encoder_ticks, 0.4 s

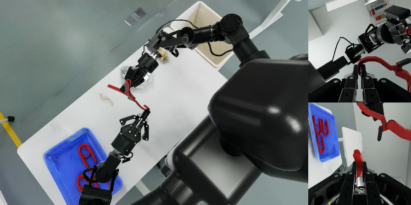R joints 84 -17 -11 63 -6 47 16, 377 86 401, -7 98 -20, 12 21 97, 13. L joints -28 64 -26 -115 135 44 -19, 242 89 426, 22 -97 7, 90 23 36, 7. Camera 112 169 1121, 19 -18 -96, -67 -74 0
3008,1854,1926,2767,1983,2583,2230,13,1731,2772,1752,735,3587,2549,1829,7

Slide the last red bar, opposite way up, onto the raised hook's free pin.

2984,1884,1924,2750,2191,2626,2177,0,1731,2772,1752,735,3587,2549,1829,0
